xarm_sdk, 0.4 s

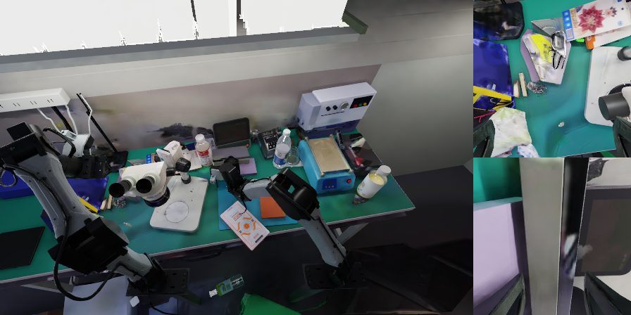R 482 48 53, 94 8 -34, 33 6 94, 51. L 273 482 315, 49 2 -87, 1 -100 -2, 98. Camera -129 21 862, 62 0 -78, -3 -100 -2
right.set_servo_cartesian([482.1, 48.1, 52.6, 109.6, 1.7, 95.4])
right.set_gripper_position(441)
left.set_servo_cartesian([273.3, 481.6, 315.4, -178.8, -29.2, 0.1])
left.set_gripper_position(849)

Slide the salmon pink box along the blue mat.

right.set_servo_cartesian([494.0, 49.9, 51.9, 109.6, 1.7, 95.4])
right.set_gripper_position(433)
left.set_servo_cartesian([273.2, 481.5, 315.5, -178.8, -29.2, 0.2])
left.set_gripper_position(850)
